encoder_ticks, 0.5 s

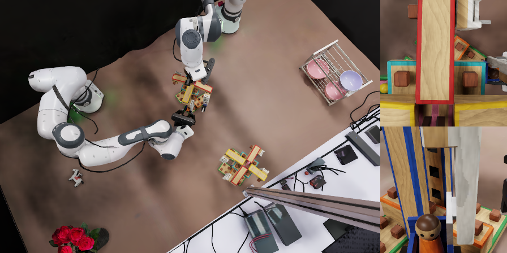R joints -26 79 64 -107 -8 135 -101, 383 -38 75, -57 70 -44, 78 62 -3, 35. L joints 49 -48 -89 -107 -48 101 -64, 315 29 285, 1 0 -100, 61 -79 1, 6. Camera 724 -233 1329, -19 12 -97, 53 85 0
1754,2951,2778,830,1962,3581,896,35,2607,1506,1036,833,1501,3199,1315,6

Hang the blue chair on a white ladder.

1759,2955,2778,844,1964,3573,895,0,2607,1509,1035,832,1501,3194,1316,0
